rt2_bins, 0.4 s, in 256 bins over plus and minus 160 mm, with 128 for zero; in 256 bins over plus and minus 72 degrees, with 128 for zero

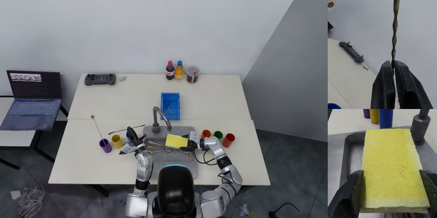R 326 -53 114, 17 91 -37, 98 -19 -1, 58. L 343 208 240, 83 49 25, 22 -71 67, 4. Camera -86 32 1086, 54 1 -84, 0 -100 -1

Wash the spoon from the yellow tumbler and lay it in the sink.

0 132 144 136 128 128 128 149 121 96 94 94 118 94 255
